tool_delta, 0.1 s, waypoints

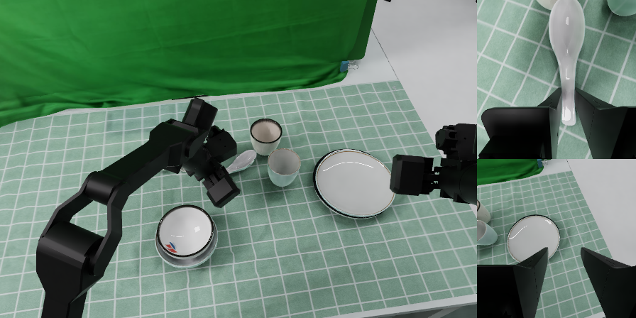R 342 556 351, 7 78 62, 99 0 -11, 42. L -47 743 467, 33 91 27, 53 5 -85, 12. Camera 758, 0 82 57, 100 0 0

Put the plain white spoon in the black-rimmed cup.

R500500500499500499500 L542493443510505533488
